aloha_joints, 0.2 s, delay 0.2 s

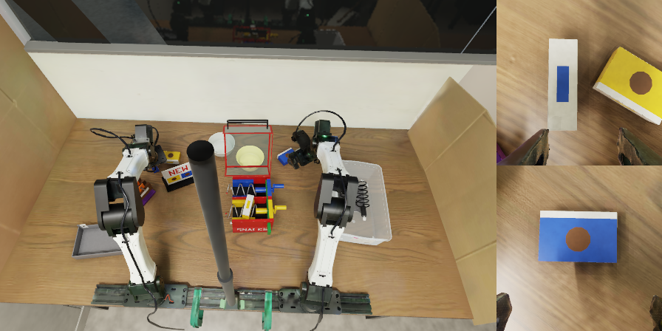R joints -4 130 108 -44 -19 -38, 536 -241 79, 39 30 -87, 60 -80 -1, 92. L joints 9 115 87 -32 -5 -19, 484 345 88, 45 17 -88, 48 -87 8, 45. Camera -112 -36 1008, 54 0 -84, 3 -100 2
[0.150, 2.010, 1.517, -0.565, -0.087, -0.337, 0.49, -0.078, 2.261, 1.876, -0.772, -0.331, -0.660, 0.99]

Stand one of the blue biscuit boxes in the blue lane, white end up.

[0.157, 2.016, 1.492, -0.529, -0.145, -0.282, 0.49, -0.078, 2.261, 1.876, -0.772, -0.331, -0.660, 1.00]
